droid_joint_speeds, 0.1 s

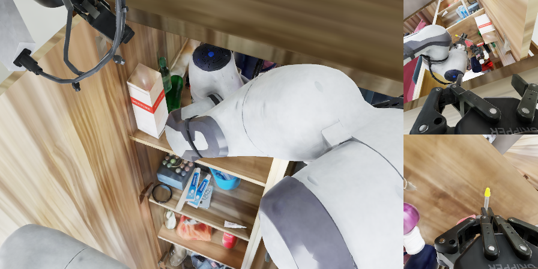R joints 79 13 -41 -132 1 154 8, 466 110 29, 24 2 -97, -48 87 -10, 6. L joints -13 -62 12 -131 1 102 31, 315 240 468, 49 -20 -85, 56 82 14, 88. Camera -105 6 835, 56 13 -82, 22 -98 0

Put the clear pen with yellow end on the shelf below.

[0.19, -0.34, 0.01, -0.26, -0.56, 0.09, 0.19, 1.00, 0.00, 0.00, 0.00, 0.00, 0.00, 0.00, 0.00, 0.00]
